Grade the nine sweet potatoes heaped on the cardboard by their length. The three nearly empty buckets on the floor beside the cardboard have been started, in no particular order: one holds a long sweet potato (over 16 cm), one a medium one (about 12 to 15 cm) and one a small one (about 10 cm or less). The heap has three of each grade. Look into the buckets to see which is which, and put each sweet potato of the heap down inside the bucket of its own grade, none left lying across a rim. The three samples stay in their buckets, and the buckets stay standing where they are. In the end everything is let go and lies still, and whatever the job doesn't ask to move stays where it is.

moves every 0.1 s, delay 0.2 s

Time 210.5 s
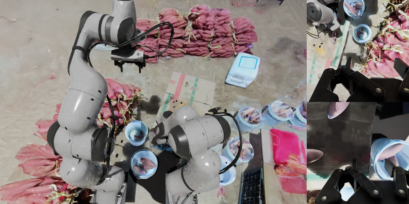C557 R530794358498600494462493408066e545633304 L475658397499600491400500505089e444630298

R557483506499532493500e515494482
R552484503499529493500e513494482
R545485500499525493500e510495483
R538487498499521494500e508495484
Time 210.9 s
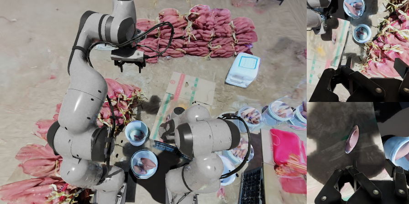C557 R546792362501600494434495425066e550632302 L475658397499600491400500505089e444630298

R529488497499516495500e505496486
R520490497499510496500e503496487
R511491497499505497500e501497489
R506493497499502497500
